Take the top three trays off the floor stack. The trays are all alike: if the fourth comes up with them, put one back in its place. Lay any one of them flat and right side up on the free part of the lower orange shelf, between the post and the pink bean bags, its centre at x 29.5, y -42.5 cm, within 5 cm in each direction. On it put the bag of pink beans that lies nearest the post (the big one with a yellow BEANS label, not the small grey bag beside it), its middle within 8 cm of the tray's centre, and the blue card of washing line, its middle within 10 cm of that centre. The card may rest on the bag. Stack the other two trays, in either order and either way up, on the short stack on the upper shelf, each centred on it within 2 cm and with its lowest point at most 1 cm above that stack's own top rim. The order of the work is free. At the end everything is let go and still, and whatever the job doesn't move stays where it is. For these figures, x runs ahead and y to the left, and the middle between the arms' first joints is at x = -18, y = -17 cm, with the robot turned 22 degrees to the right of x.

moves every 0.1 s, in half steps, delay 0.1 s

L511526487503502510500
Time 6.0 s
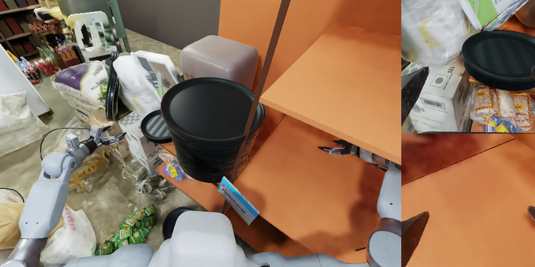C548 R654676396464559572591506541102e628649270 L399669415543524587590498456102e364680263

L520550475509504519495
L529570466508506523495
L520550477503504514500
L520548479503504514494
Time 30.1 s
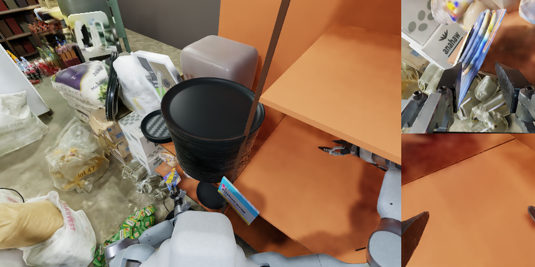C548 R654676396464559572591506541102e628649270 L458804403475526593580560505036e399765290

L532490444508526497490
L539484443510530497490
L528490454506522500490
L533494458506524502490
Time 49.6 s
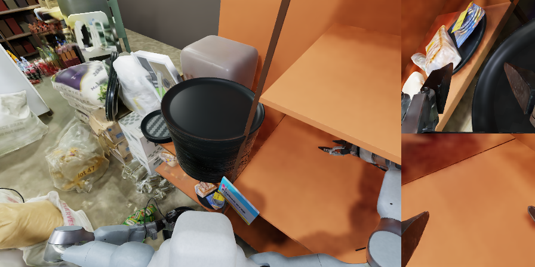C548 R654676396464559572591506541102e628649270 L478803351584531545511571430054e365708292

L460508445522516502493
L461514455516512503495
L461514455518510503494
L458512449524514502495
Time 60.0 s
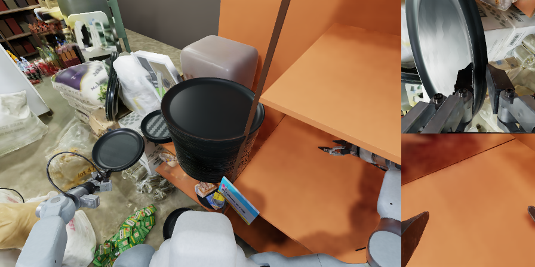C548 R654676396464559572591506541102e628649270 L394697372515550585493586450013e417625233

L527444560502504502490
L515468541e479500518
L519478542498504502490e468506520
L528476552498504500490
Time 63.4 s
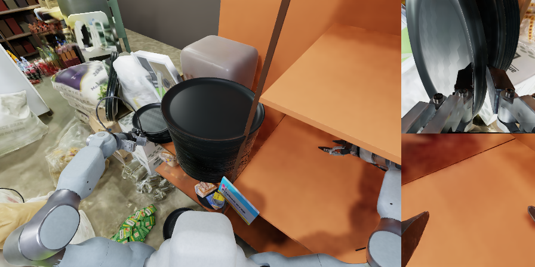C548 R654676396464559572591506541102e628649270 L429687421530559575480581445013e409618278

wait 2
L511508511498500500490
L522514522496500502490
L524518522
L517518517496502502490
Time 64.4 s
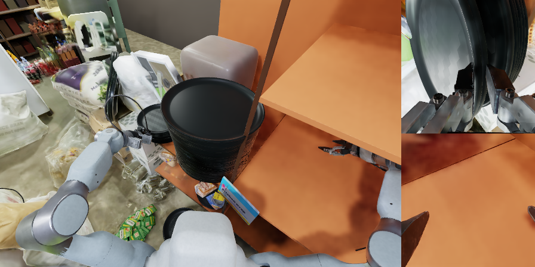C548 R654676396464559572591506541102e628649270 L434691426530562573478579442013e411618285

L506514504
L506518502
L506518502498500500490
L504514500
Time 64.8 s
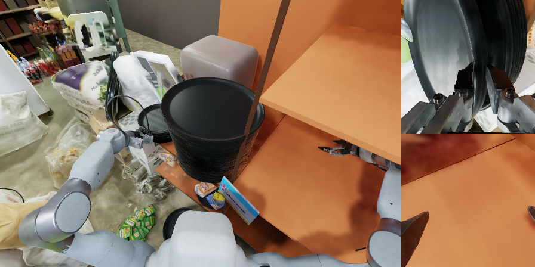C548 R654676396464559572591506541102e628649270 L435692427530562573478578442013e412618286

L502510500
L502508500
L502506500
L502506500
L502506500
L502506500
L502506500
L504500504498500500517
L505494508498500500517
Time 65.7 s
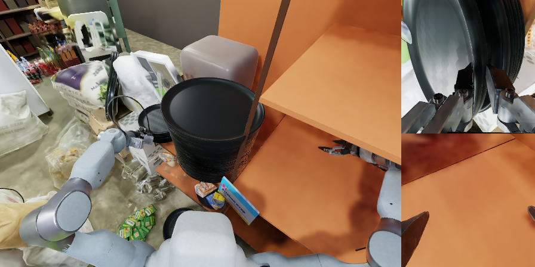C548 R654676396464559572591506541102e628649270 L435693427530563572478578441014e413618287

L503492508486500505514
L500496502473500512500
L500492504469500516500
L498492504469500514500
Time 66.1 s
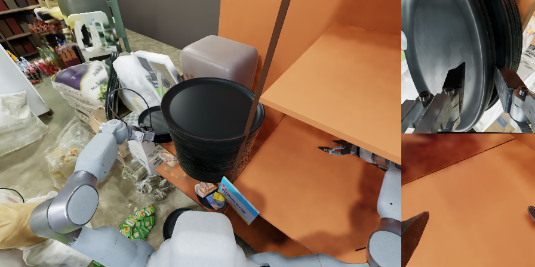C548 R654676396464559572591506541102e628649270 L436692427526573563475568431029e417617292

L496488504469500514500
L494486502469500514500
L494476498481500509500
L490472493494500504500
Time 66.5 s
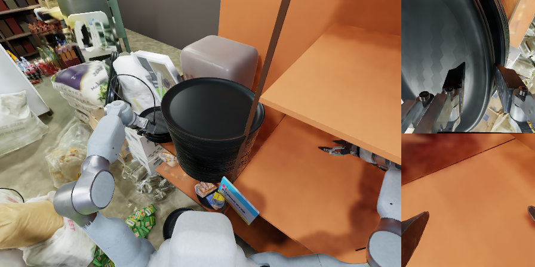C548 R654676396464559572591506541102e628649270 L436689426519587545470549418029e423617301

L482458471502500500500e475496464
L478446452508500499500e463490433
L475434436512500495500
L474436426512500495500
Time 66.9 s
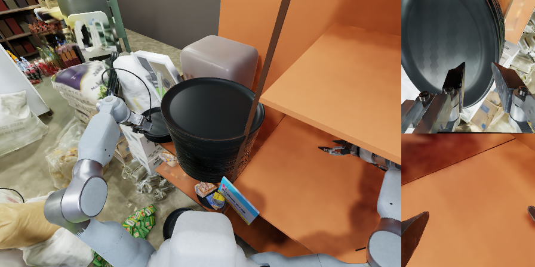C548 R654676396464559572591506541102e628649270 L433679420520585548470552420029e420617295

L478466450506500496500
L490496479
L497516492
L496514494
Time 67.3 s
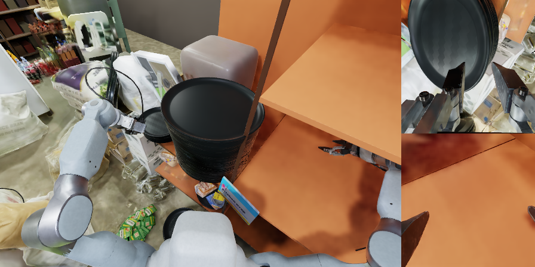C548 R654676396464559572591506541102e628649270 L430671413522582553471557423029e416616284

L496514496
L496510498
L496506498
L498504498
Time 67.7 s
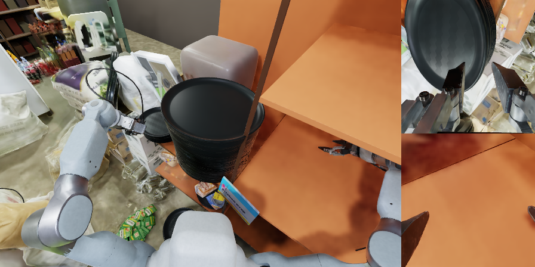C548 R654676396464559572591506541102e628649270 L430672413522583552471556423029e416616284

hold
hold
hold
hold
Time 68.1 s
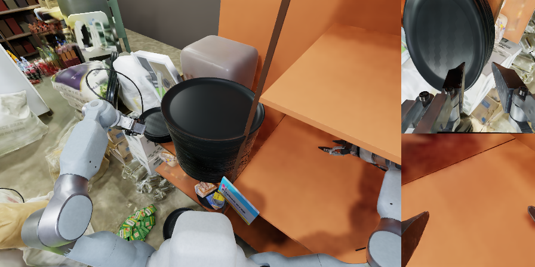C548 R654676396464559572591506541102e628649270 L430672413522583552471556423029e416616284

hold
hold
hold
hold
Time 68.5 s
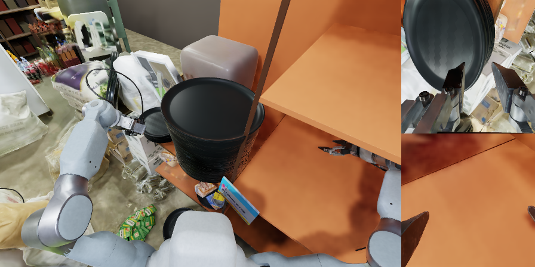C548 R654676396464559572591506541102e628649270 L430672413522583552471556423029e416616284

hold
hold
hold
hold
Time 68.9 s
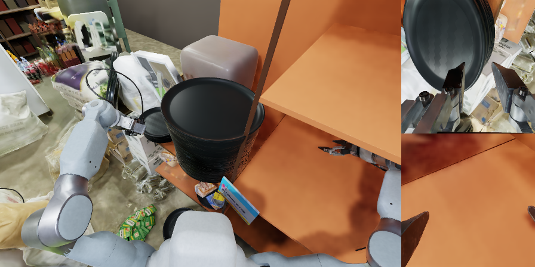C548 R654676396464559572591506541102e628649270 L430672413522583552471556423029e416616284

done
